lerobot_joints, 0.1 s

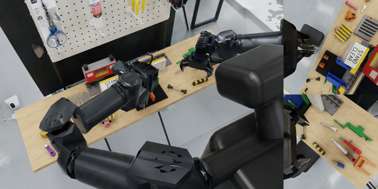R joints -63 -46 85 -89 -161 -1 -74, 468 -218 165, 0 0 -100, -74 -68 0, 106. L joints -64 39 -84 -107 157 -7 85, 405 86 226, 0 0 -100, 48 -88 0, 11. Camera -75 335 1080, 50 -26 -83, -45 -89 0
{"right_j1.pos": -62.5, "right_j2.pos": -46.2, "right_j3.pos": 85.2, "right_j4.pos": -88.7, "right_j5.pos": -160.6, "right_j6.pos": -1.3, "right_j7.pos": -74.1, "right_grip.pos": 100, "left_j1.pos": -64.3, "left_j2.pos": 38.6, "left_j3.pos": -84.5, "left_j4.pos": -106.8, "left_j5.pos": 157.3, "left_j6.pos": -7.0, "left_j7.pos": 84.7, "left_grip.pos": 10}

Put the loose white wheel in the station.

{"right_j1.pos": -62.5, "right_j2.pos": -46.2, "right_j3.pos": 85.2, "right_j4.pos": -88.7, "right_j5.pos": -160.6, "right_j6.pos": -1.3, "right_j7.pos": -74.1, "right_grip.pos": 100, "left_j1.pos": -64.5, "left_j2.pos": 31.8, "left_j3.pos": -85.6, "left_j4.pos": -102.3, "left_j5.pos": 156.6, "left_j6.pos": -13.5, "left_j7.pos": 85.0, "left_grip.pos": 0}
